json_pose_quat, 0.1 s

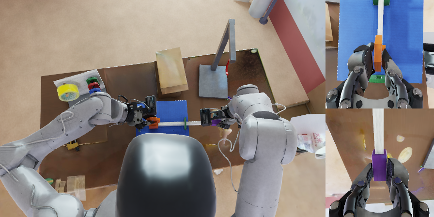R 434 -223 173, -3 23 -97, 99 13 0, 24. L 395 64 228, 14 -70 -70, -98 -17 -2, 11. Camera 74 -3 1224, 35 2 -93, 10 -99 1
{"right": {"position": [0.434, -0.223, 0.173], "rotation": [0.089, -0.653, -0.748, -0.076], "gripper": 0.024}, "left": {"position": [0.395, 0.064, 0.228], "rotation": [0.241, 0.705, -0.596, 0.300], "gripper": 0.011}}

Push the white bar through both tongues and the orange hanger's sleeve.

{"right": {"position": [0.431, -0.201, 0.174], "rotation": [0.089, -0.649, -0.752, -0.076], "gripper": 0.000}, "left": {"gripper": 0.000}}
